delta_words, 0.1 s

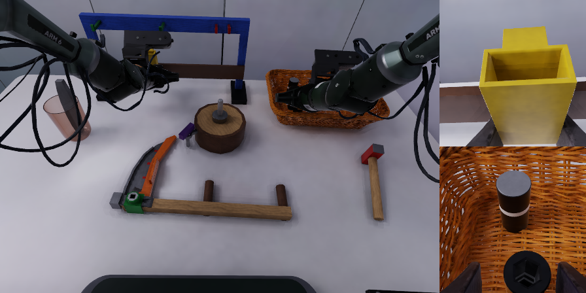R 219 376 492, -1 65 76, 100 0 2, 48. L -171 363 565, 0 49 87, 100 -1 0, 36. Camera 439, 2 76 65, 100 -3 0

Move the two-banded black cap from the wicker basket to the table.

R right 2 up 1 away 2 tipaway 1 cw 1 close 1 L left 1 away 1 tipaway 0 close 36
